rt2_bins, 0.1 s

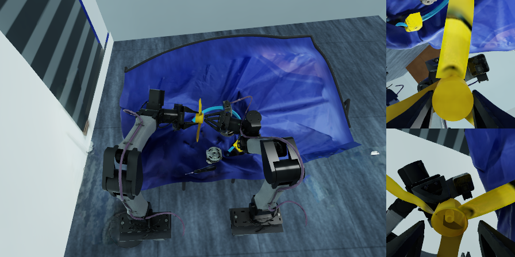R 359 -45 237, 29 96 4, 31 -6 -95, 58. L 363 3 241, 11 -93 -35, 78 -14 61, 39. Camera -129 33 992, 51 -2 -86, -5 -100 -1

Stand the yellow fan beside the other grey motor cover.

0 127 119 129 127 127 125 89 128 128 126 131 131 129 156
